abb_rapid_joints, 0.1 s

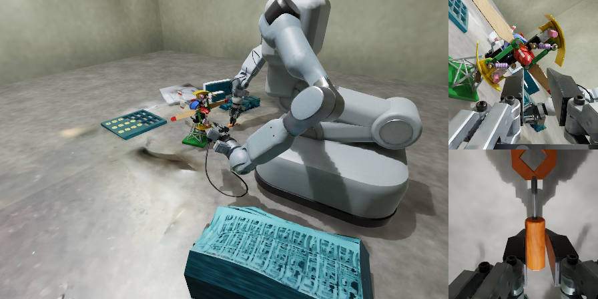R joints 4 46 -95 84 -131 25 10, 384 -218 48, 10 19 -98, -96 28 -4, 18. L joints 111 -56 -30 -89 -81 -4 62, 252 238 277, 81 -59 6, -33 -36 87, 21. Camera -277 1069 770, 41 -73 -54, -87 -49 1
T_ROB_R: MoveAbsJ [4.4,45.8,-95.0,84.0,-130.9,25.0,10.0], vmax, fine, tool0;
T_ROB_R: g_MoveTo 17.6;
T_ROB_L: MoveAbsJ [111.5,-55.8,-30.4,-89.3,-81.4,-3.9,62.2], vmax, fine, tool0;
T_ROB_L: g_MoveTo 21.5;

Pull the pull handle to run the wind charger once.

T_ROB_R: MoveAbsJ [2.2,46.5,-91.5,82.9,-126.1,24.8,7.5], vmax, fine, tool0;
T_ROB_R: g_MoveTo 0.0;
T_ROB_L: g_MoveTo 21.6;
